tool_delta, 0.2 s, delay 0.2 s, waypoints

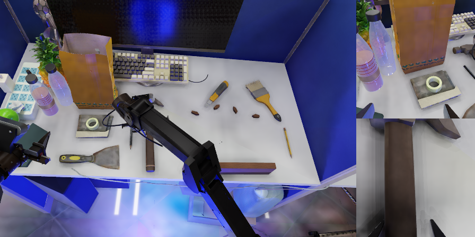R -19 827 462, 22 88 43, 96 -27 6, 38. L -326 645 314, 27 34 90, 96 0 -28, 61. Camera 846, 9 86 51, 99 -10 0

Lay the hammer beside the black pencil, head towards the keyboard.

R504500494501501501499 L500500500501499500499
